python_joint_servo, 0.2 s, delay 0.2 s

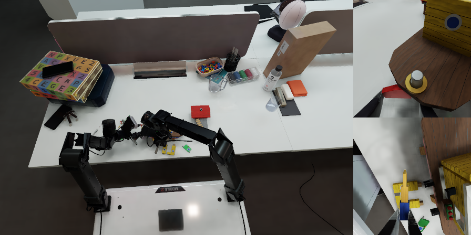R joints 53 116 99 -67 2 -16, 255 16 97, 6 6 -100, 93 -37 3, 10. L joints -7 106 37 32 48 32, 366 133 40, 44 -80 -42, -88 -48 0, 40. Camera -124 -36 981, 50 -3 -87, -7 -100 -1
right.servo_j([0.922, 2.022, 1.731, -1.176, 0.036, -0.283])
right.gripper.move(0.010)
left.servo_j([-0.117, 1.854, 0.648, 0.556, 0.837, 0.551])
left.gripper.move(0.040)

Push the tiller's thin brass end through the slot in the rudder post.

right.servo_j([0.962, 2.233, 2.057, -1.224, 0.094, 0.371])
right.gripper.move(0.000)
left.gripper.move(0.029)
